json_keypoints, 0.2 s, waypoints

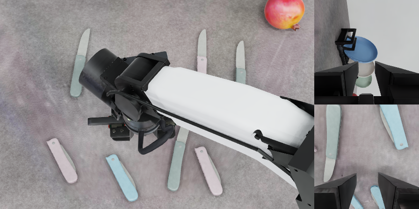R 260 -7 44, 17 -1 -99, -4 100 -1, 34. L 363 296 140, 93 -37 -2, 2 1 100, 26. Camera 2 -15 723, 41 -2 -91, -1 -100 2
{"right": {"points": [239.7, -6.2, 162.3, 261.4, -33.7, 44.5, 259.4, 19.8, 43.8]}, "left": {"points": [252.0, 340.8, 142.3, 364.0, 296.5, 162.7, 362.9, 296.2, 117.2]}}

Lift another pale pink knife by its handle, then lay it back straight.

{"right": {"points": [224.7, 15.2, 162.6, 247.4, -11.4, 44.6, 243.7, 43.0, 44.2]}, "left": {"points": [252.1, 340.8, 142.3, 364.0, 296.5, 162.9, 362.9, 296.2, 116.9]}}
